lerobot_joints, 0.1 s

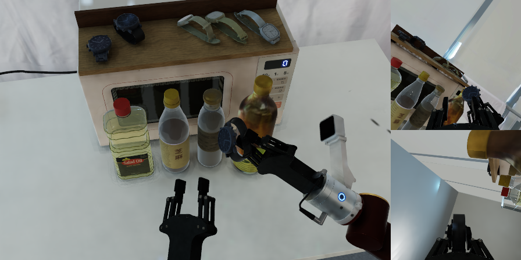R joints 26 42 -49 -86 128 23 45, 491 -65 270, 48 75 46, 29 36 -89, 23. L joints -21 42 75 -119 -41 -47 45, 420 40 270, 91 -27 30, -40 -69 60, 40. Camera 110 90 833, 59 -11 -80, -18 -98 0
{"right_j1.pos": 26.0, "right_j2.pos": 42.1, "right_j3.pos": -49.2, "right_j4.pos": -86.3, "right_j5.pos": 128.1, "right_j6.pos": 22.5, "right_j7.pos": 44.9, "right_grip.pos": 32, "left_j1.pos": -21.3, "left_j2.pos": 41.9, "left_j3.pos": 74.6, "left_j4.pos": -119.3, "left_j5.pos": -41.1, "left_j6.pos": -46.8, "left_j7.pos": 44.8, "left_grip.pos": 56}

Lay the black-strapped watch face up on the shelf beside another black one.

{"right_j1.pos": 26.0, "right_j2.pos": 42.1, "right_j3.pos": -49.1, "right_j4.pos": -86.3, "right_j5.pos": 128.1, "right_j6.pos": 22.3, "right_j7.pos": 44.9, "right_grip.pos": 0, "left_j1.pos": -20.8, "left_j2.pos": 36.3, "left_j3.pos": 76.0, "left_j4.pos": -119.0, "left_j5.pos": -45.0, "left_j6.pos": -48.5, "left_j7.pos": 44.2, "left_grip.pos": 56}
